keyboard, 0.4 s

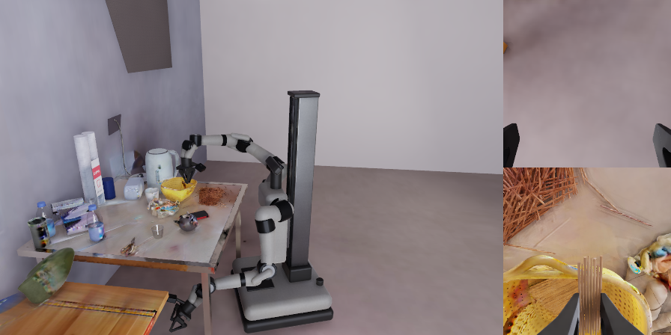R -339 700 1706, 0 100 -2, -46 -2 -89, 13. L -366 1231 1258, -69 67 -28, -18 22 96, 89. Base. Camera 825, 0 34 94, 100 0 0

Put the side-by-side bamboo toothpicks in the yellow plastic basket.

R> a36 r4 w40 e7 j1 x3 L> x1
